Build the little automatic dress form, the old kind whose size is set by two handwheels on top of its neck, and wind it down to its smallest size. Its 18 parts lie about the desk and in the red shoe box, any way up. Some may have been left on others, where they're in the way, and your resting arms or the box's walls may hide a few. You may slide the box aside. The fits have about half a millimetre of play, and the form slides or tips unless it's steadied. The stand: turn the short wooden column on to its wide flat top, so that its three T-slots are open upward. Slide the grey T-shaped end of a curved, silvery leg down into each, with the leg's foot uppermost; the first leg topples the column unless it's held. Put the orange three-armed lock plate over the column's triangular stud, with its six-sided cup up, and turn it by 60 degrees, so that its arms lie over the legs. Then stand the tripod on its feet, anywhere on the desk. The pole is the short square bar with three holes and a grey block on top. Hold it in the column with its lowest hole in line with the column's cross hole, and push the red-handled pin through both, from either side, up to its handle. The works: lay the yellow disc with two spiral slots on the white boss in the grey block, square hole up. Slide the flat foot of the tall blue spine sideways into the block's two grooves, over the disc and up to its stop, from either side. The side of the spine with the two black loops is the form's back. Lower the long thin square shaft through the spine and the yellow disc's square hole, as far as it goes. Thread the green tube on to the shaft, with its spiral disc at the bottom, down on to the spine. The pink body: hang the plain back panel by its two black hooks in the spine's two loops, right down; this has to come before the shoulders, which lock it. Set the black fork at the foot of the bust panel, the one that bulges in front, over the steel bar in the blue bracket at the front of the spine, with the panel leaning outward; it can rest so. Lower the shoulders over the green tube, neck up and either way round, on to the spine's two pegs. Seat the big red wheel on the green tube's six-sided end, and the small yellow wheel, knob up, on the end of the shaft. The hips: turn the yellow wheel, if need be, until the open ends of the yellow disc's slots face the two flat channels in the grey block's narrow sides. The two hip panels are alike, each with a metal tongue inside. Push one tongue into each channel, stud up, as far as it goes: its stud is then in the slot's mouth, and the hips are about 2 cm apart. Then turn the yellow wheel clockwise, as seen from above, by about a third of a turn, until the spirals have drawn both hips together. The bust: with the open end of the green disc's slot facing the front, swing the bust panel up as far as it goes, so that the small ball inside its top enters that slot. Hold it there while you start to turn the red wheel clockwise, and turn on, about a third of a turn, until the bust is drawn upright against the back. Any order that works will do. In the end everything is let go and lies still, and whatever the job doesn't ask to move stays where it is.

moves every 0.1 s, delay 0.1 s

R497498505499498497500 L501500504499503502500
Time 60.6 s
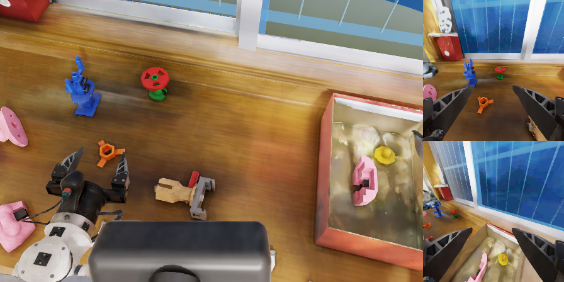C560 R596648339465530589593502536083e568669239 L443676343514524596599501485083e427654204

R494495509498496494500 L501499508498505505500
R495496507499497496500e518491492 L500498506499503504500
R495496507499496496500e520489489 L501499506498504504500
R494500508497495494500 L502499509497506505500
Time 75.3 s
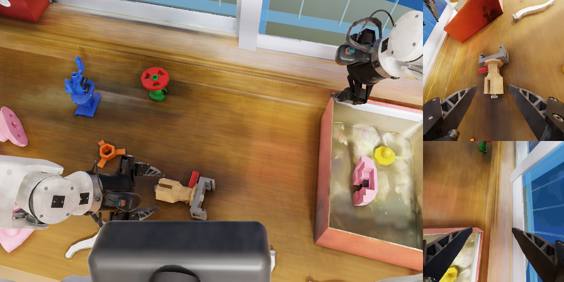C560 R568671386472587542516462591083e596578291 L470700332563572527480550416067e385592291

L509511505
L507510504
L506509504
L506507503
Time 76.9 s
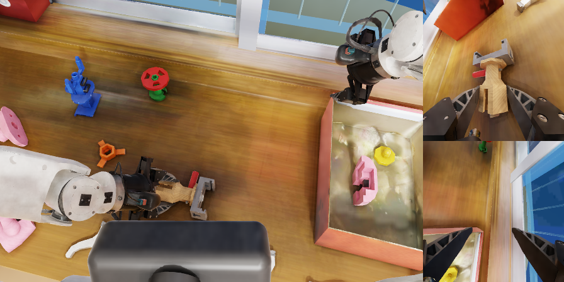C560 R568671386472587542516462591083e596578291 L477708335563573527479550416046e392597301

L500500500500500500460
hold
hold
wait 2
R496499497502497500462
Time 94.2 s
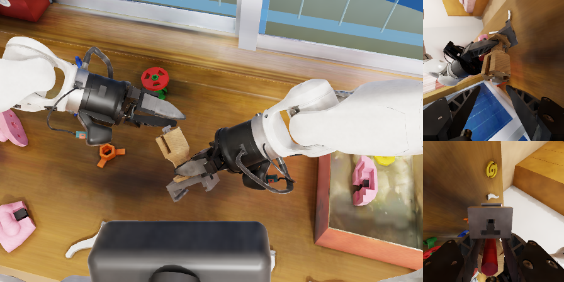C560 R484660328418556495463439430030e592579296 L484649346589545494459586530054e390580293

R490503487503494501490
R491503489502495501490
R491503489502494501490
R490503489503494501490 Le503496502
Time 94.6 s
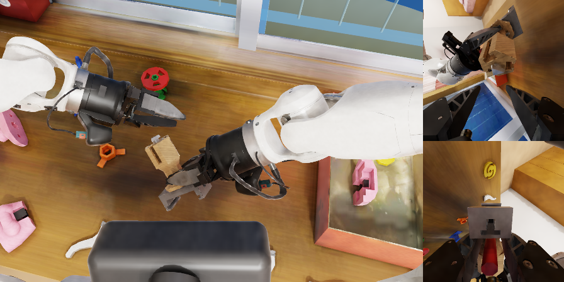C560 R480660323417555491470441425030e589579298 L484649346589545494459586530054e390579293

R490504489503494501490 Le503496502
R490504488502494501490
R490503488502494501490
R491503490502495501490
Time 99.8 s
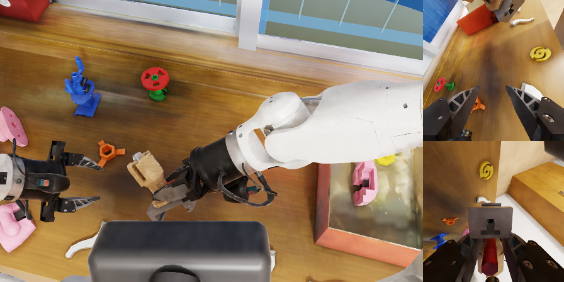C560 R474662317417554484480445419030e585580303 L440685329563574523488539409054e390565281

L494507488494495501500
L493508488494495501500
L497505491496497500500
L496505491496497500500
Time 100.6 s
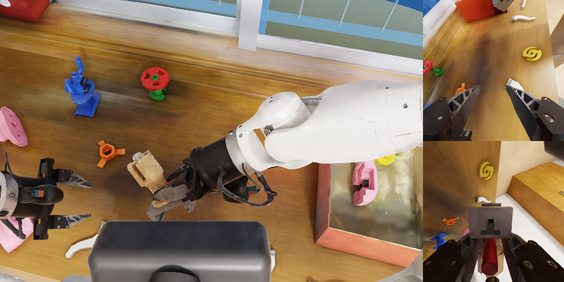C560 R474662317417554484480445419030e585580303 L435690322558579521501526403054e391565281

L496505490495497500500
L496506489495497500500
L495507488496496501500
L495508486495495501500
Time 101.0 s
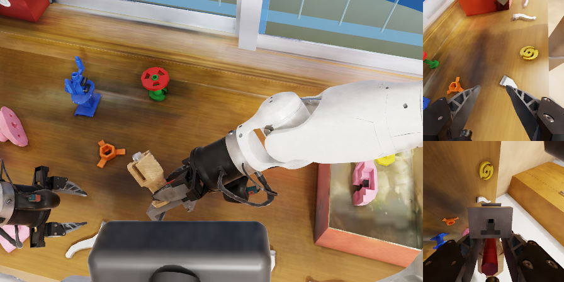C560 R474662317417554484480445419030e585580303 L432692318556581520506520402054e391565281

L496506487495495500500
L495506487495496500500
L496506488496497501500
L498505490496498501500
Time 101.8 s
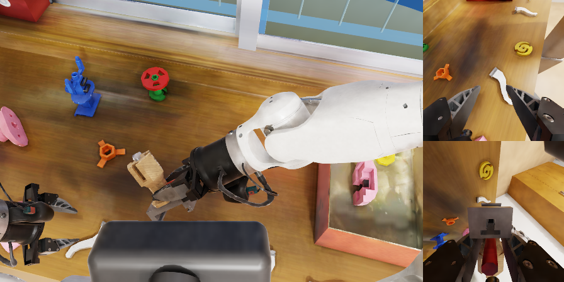C560 R474662317417554484480445419030e585580303 L428697311552584518516511402054e391565282

L499503492497498500500
L499503493498498500500
L500503493498499499500
L500503494498499499500
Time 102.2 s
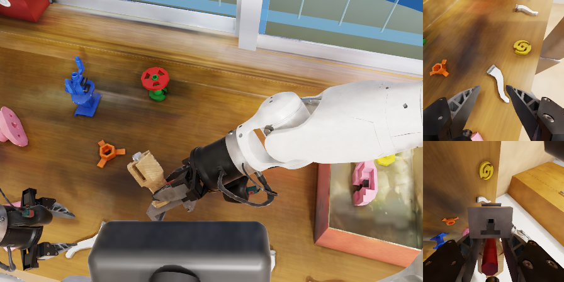C560 R474662317417554484480445419030e585580303 L427698309551584517519508402054e391565282

L499502495498498500500
L499502496
L500502495498499500500
L500502495
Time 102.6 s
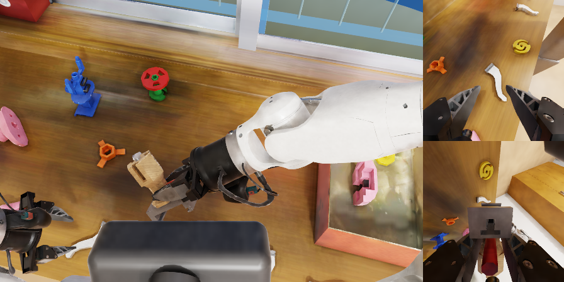C560 R474662317417554484480445419030e585580303 L426699308551585516521506403054e391566282

L499502494498499500500
L500502495
L500502495498499500500
L500503494
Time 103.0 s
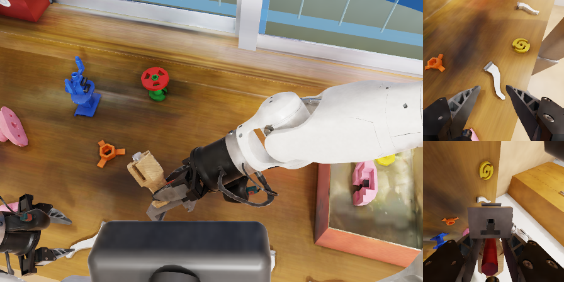C560 R474662317417554484480445419030e585580303 L425699307550585516523505403054e391566282

L500503494498499500500
L500502495
L501501496
L502500497
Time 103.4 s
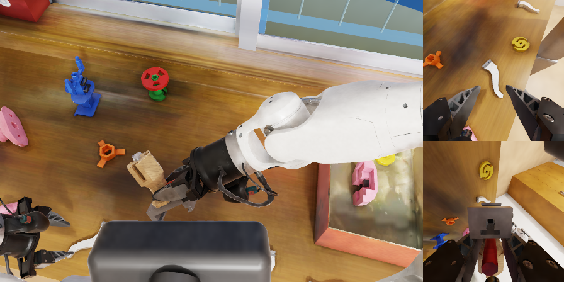C560 R474662317417554484480445419030e585580303 L424700305549586515524503403054e390566282

L502500498
L502500498
L502500498
L502500499
L502500499
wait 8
L502504500500500499483
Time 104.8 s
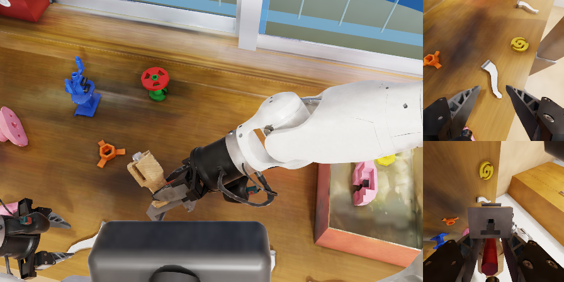C560 R474662317417554484480445419030e585580303 L425700305550586515524503403054e390567283

L504507500499500499483
L506513502499500500491
L508515504
L505510503
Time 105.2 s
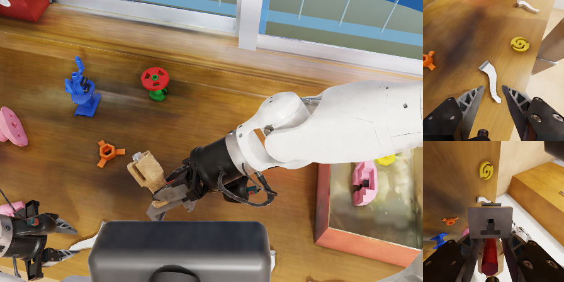C560 R474662317417554484480445419030e585580303 L428704305551585514524501403038e388570283

L503509503
L504510503
L504509502
L502508502
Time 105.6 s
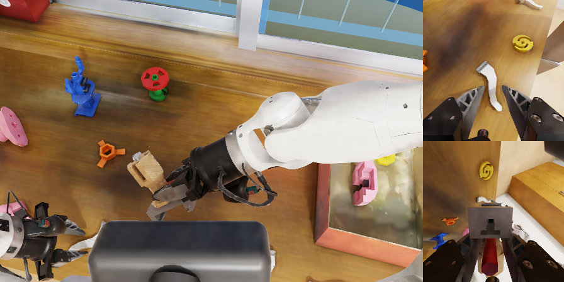C560 R474662317417554484480445419030e585580303 L430708305551585513524501403038e386575284

L501506502
L501505503
L501506503
L501507503
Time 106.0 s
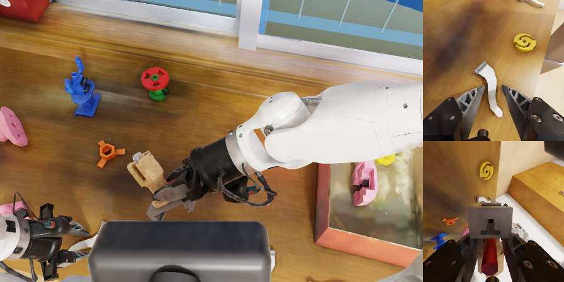C560 R474662317417554484480445419030e585580303 L432710306551585513524501403038e385578285

L501505502
L500502502
L499501502
L498501501500500500463
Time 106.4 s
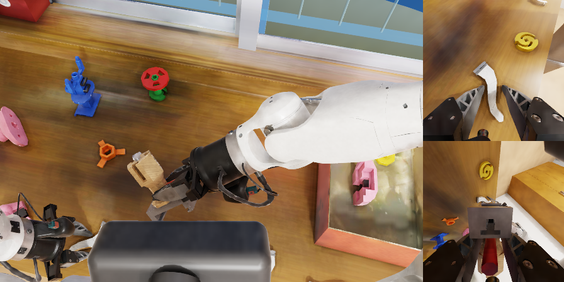C560 R474662317417554484480445419030e585580303 L433712306551585513524501403038e385580285

L498501501500500500463
L498500501500500500478
L498500501500500501484
L498501501501500501484
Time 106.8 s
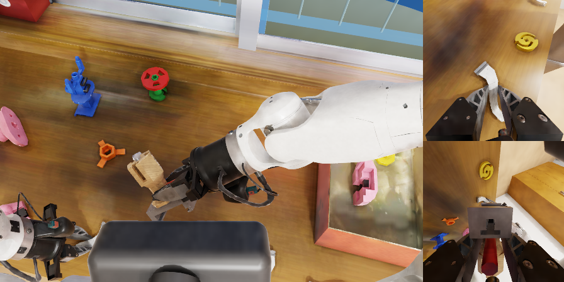C560 R474662317417554484480445419030e585580303 L432712306551585513524501403017e385580285

L499500501501500501484
hold
hold
hold
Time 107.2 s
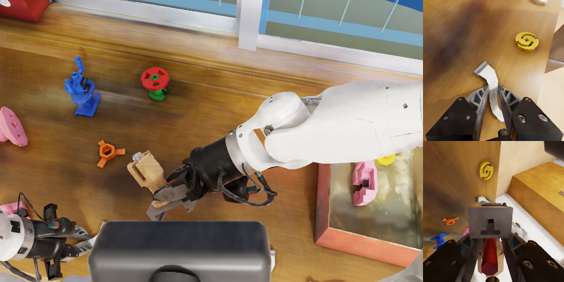C560 R474662317417554484480445419030e585580303 L432712306551585514524502403017e385579285

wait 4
L499494500
L499487501
L504474506506503498490
L507466509511506497490
L508469512514507497490
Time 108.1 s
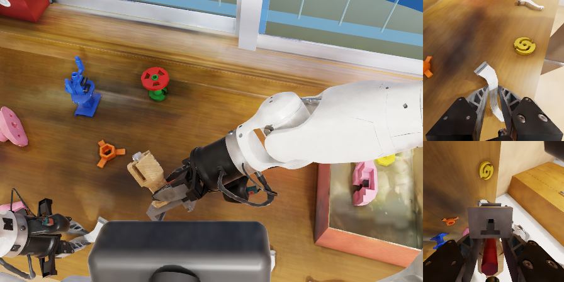C560 R474662317417554484480445419030e585580303 L432704308551584518521507403017e387573284

L509475514516508497490
L509477514516508496490
L509477514516508496490
L508478514517507496490
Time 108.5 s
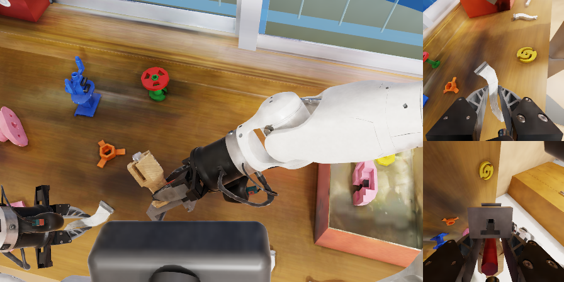C560 R474662317417554484480445419030e585580303 L435694314558576530510529405017e388568279

L509478514517507496490
L508478514516508497490
L508477515516508497490
L508478515517507496490
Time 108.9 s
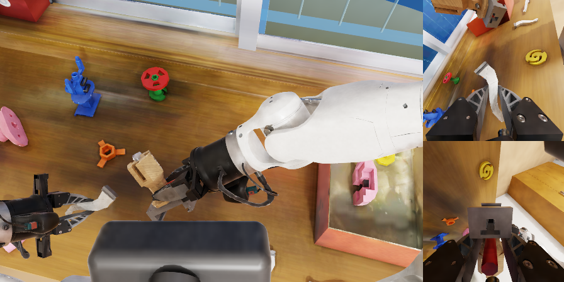C560 R474662317417554484480445419030e585580303 L438685319565565540501552414017e386567274

L507478515517507496490
L507478515516508497490
L507478516516508497490
L507477516517508496490
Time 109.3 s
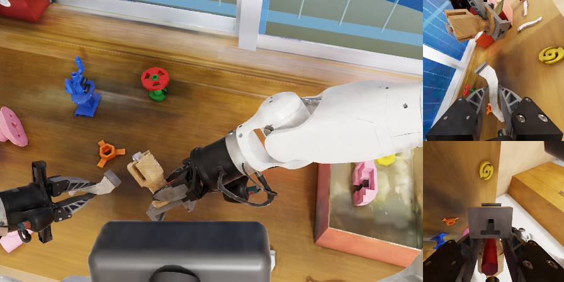C560 R474662317417554484480445419030e585580303 L441676325573551546495571430017e383569270

L506477516517508496490
L506477516517507497490
L507477516517507497490
L507477516517508497490
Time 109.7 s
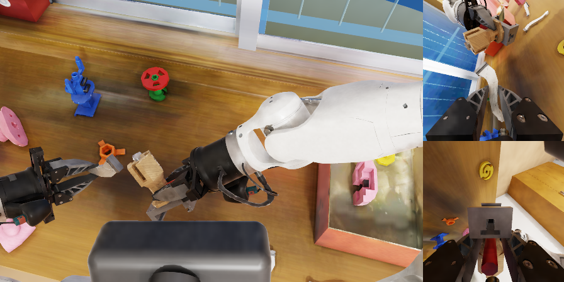C560 R474662317417554484480445419030e585580303 L444666331581536547491586450017e380574266

L506477516517508497490
L506477515517507497490
L507477515517507496490
L507486510512505497490
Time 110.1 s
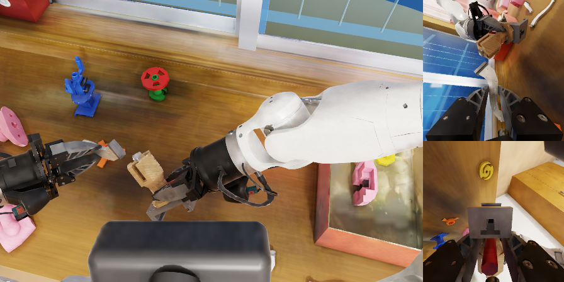C560 R474662317417554484480445419030e585580303 L448657337587521544491596474017e376581263

L506495504507503498490
L507499500506503499490
L505498500504502499490
L501498501
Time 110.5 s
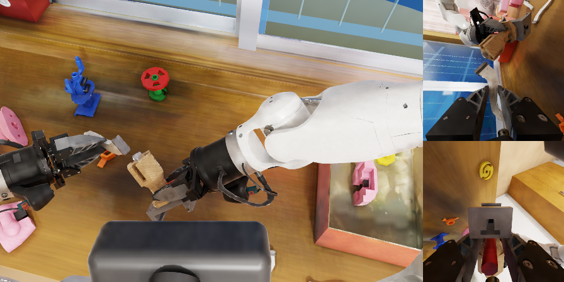C560 R474662317417554484480445419030e585580303 L450655338590514541492599485017e374588262

hold
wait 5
L501501499
L502502499498501501490
L504504498496502501490
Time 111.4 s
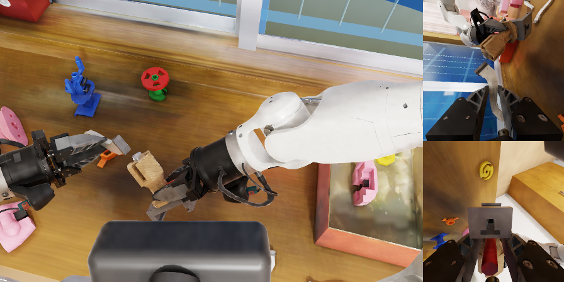C560 R474662317417554484480445419030e585580303 L451655338590513541492599485017e374589262

L505505497496503501490
L502504498
L501503498
L503504497
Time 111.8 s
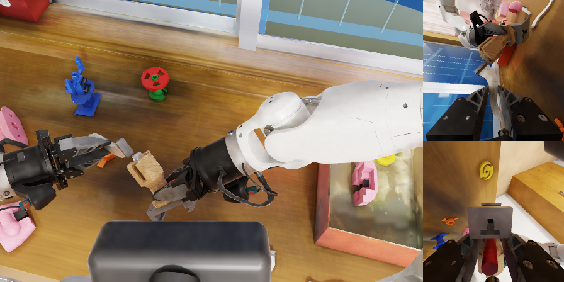C560 R474662317417554484480445419030e585580303 L452656337591516538491598481017e374589262

L503503497
L503503497
L503503497
L504504496
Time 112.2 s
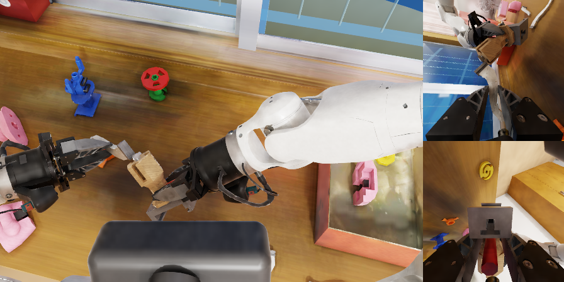C560 R474662317417554484480445419030e585580303 L453657336591516538491598482017e374590262

L504504496
L504505495
L505505495
L505505494
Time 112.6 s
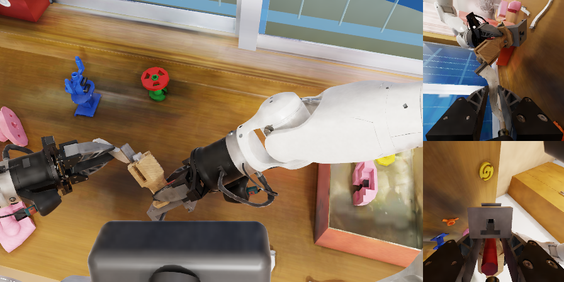C560 R474662317418554483480445419030e585580303 L454658336591516539491598482017e373591262

L506506493
R498498500 L506506493
R498497500 L500500500500500500490
R497496500 L500500500
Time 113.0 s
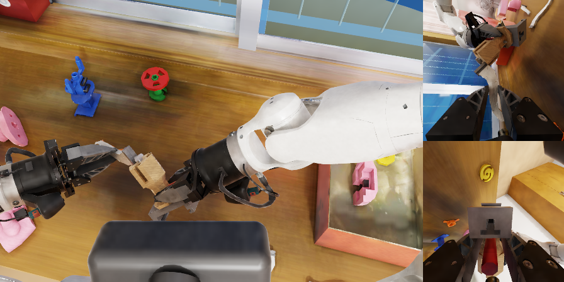C560 R475663317418555483480445419030e585580303 L454660335591515539491598482017e373592261

R497496500
R498497500
R498497500 L502502498
R498497500 L502503497
R498497500 L503504496
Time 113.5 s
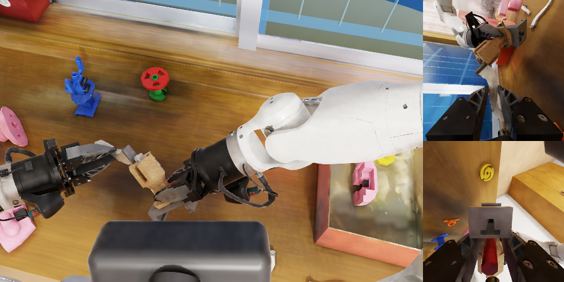C560 R475663317418555484480445419030e585580303 L454659335591515539492598482017e373592261

R498497500 L505506495
R499498499 L504506496
L503505496499500500490
L503505496
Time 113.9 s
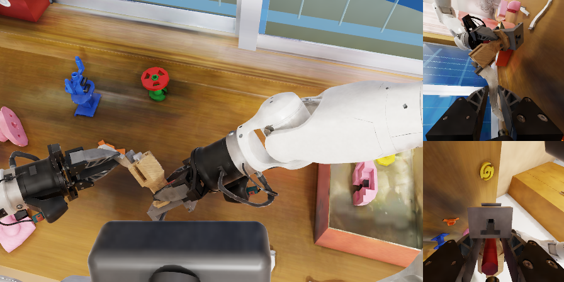C560 R474662317418554484480445419030e585580303 L456661334591515539492598482017e373594261

L504506495499501501490
R499498499 L505507494
R499498500 L504507495
R499498500 L504506495498501500490
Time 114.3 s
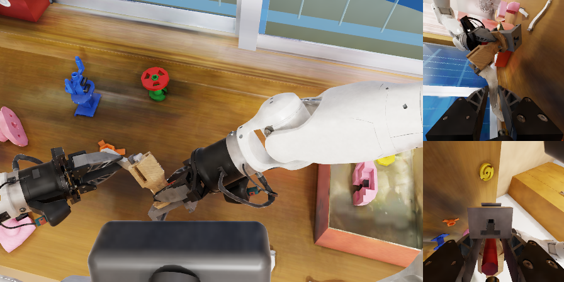C560 R475663317418555483480445419030e585580303 L457662333591515539491598482017e373595261

R498497500 L505506494
R497496501 L505506493
R497496501 L505506492
R497495501 L506507492
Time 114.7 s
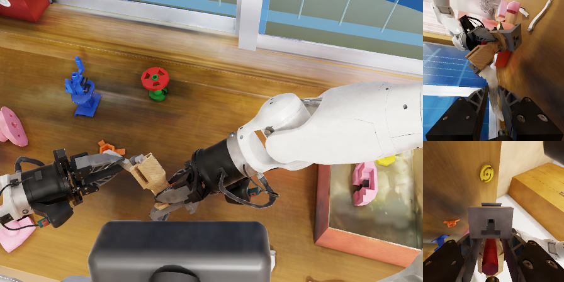C560 R475663317418555483479445419030e585580303 L457663332591515539492598481017e372597260

R497495501 L507508491
R496495502 L500500500500500500490
R496494503 L500500500
R496495502
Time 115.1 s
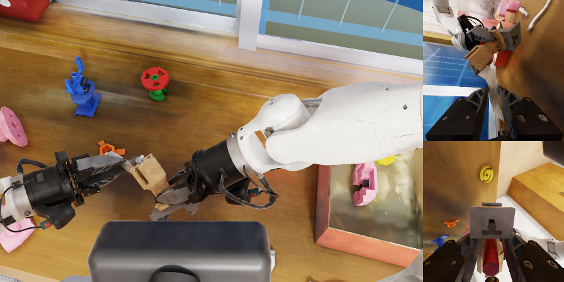C560 R475663317418555483480445419030e585580303 L458664332591515539492598481017e372598260

R497496501 L502502498
R497496501 L501502497
R497496501 L501502497
R497496501 L501502497
R497496501 L502503496
R497496501 L503504495499501501490
R497496501 L505506494499501502490
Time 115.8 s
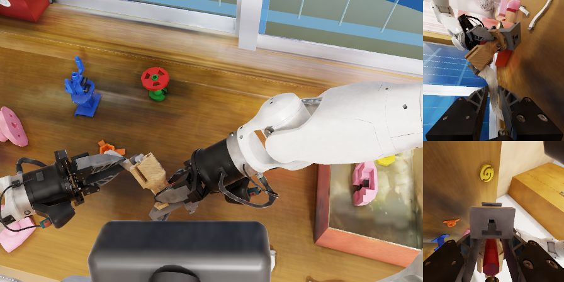C560 R475663317418555483480445419030e585580303 L458664333591514540493598482017e372598260

R497496501 L506507492499502503490
R497495500 L500500500500500500490
R497495500 L500500500500500500490
R498497500
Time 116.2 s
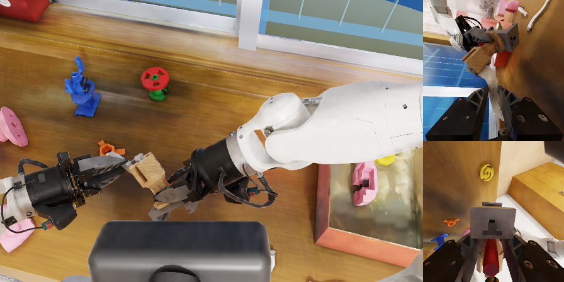C560 R475663317418555484480445419030e585580303 L458665332591515539491598482017e372598260

R499498500
R499498500
R498498499
R498498499 L501501499500501502490
R499498499 L501502497
R499498499 L502502496499501502490
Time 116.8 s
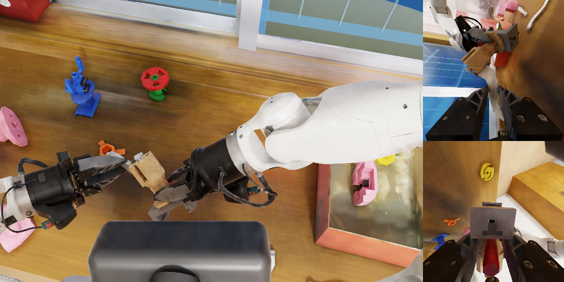C560 R474662317418555484480445419030e585580303 L458665332591516539490598482017e372598260

R499498499 L502503496
R499498499 L503504496
R499498499 L503505495
R499498499 L504505495
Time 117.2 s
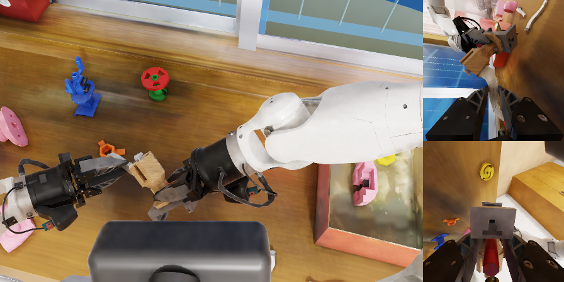C560 R474662317418555484480445419030e585580303 L459665331590517539489598482017e372597260

R499498500 L503504496
R498497500 L502503496
R498497500 L502503496
R498497500 L502503496
R498497500 L502503496
R498497500 L502502496
R498496500 L502502496
R498497500 L502503496
R498497500 L502503496499501501518
R498496500 L502502496499501501518
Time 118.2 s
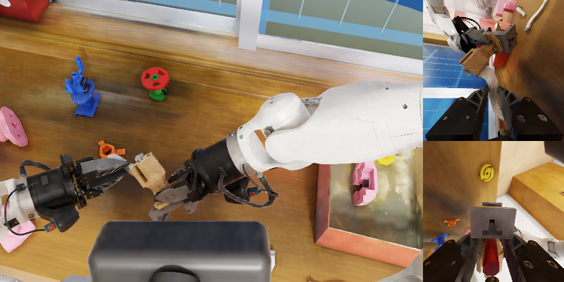C560 R475663317418555484480445419030e585580303 L459666331590517539489598482018e372598260

R498497500 L501502497500501500514
hold
hold
hold
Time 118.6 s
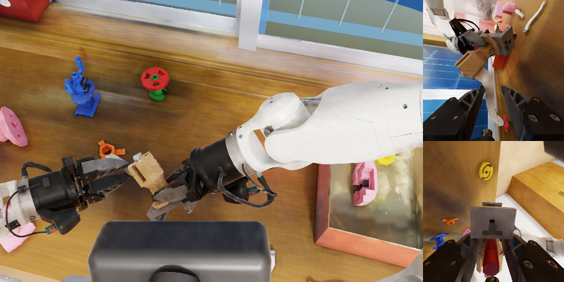C560 R474662317417554483481445419030e585580303 L460666330591517538489598482034e372598260

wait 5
R503500506500502500490 L496500498
R505501512 L492499496
R507501516500503500490 L489500496
R505501510 L493500497
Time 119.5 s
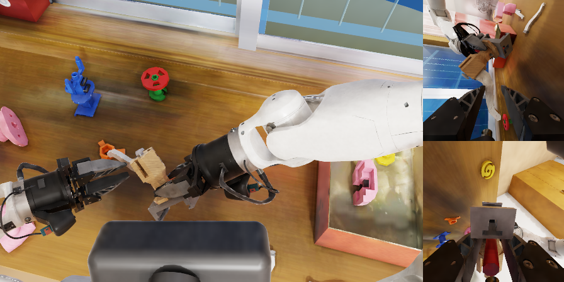C560 R475662320417554485479445419030e585580302 L458666329591517538490598482034e373596261

R505501509500503500490 L499500497498500501521
R506501512500503500490 L504499495497501501521
R507501515500504500490 L507498493496501501511
R507501515500503500490 L507498493496501501500
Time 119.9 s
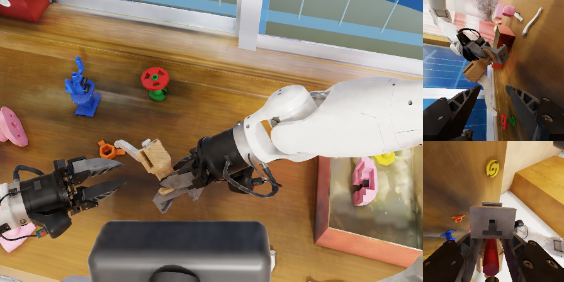C560 R477662324417554488476445420030e586580302 L457666328591519537489597479054e373592262

R507502514500503500490 L507498493496501501500
R507502514500503500490 L506499493496501501500
R507502514499503500490 L507499493496501501500
R505501510 L505499495
